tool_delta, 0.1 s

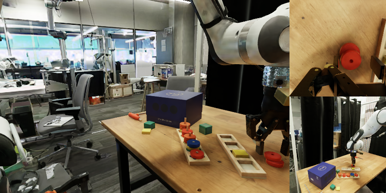R 320 238 406, -3 100 -1, -100 -3 8, 54. Camera 269, -1 20 98, 100 3 0

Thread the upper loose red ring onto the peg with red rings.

R498494503503499500501
